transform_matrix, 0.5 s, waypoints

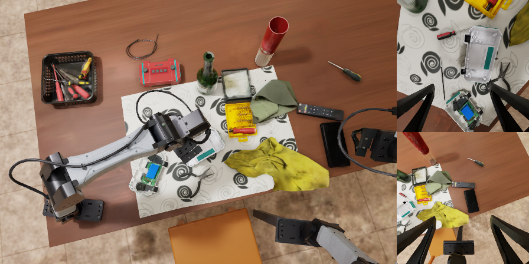R 274 -438 315, 50 2 -87, 0 -100 -2, 98. L 259 49 111, 16 -9 -98, -73 -69 -6, 98. Camera 102 -18 946, 22 2 -98, 10 -99 0
right matrix: 0.869 0.001 0.495 0.274 -0.008 -1.000 0.016 -0.438 0.495 -0.018 -0.869 0.315; gripper: 0.098
left matrix: 0.669 -0.726 0.161 0.259 -0.722 -0.686 -0.090 0.049 0.176 -0.056 -0.983 0.111; gripper: 0.098

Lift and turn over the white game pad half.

left matrix: 0.596 -0.792 0.133 0.259 -0.784 -0.610 -0.115 0.001 0.172 -0.035 -0.984 0.100
